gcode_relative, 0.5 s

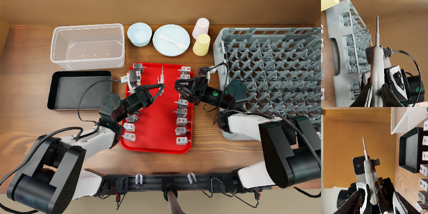R 328 -39 201, 35 94 0, 0 0 -100, 34. L 321 22 206, 54 -84 -2, -19 -14 97, 10. Camera 60 28 787, 31 -1 -95, -2 -100 0

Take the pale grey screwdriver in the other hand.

T1 G91 G1 X-3.3 Y4.6 Z-0.1 A0.0 B0.1 C0.6 S35.1
T2 G91 G1 X-1.1 Y-3.3 Z2.3 A-2.3 B1.6 C0.1 S0.0
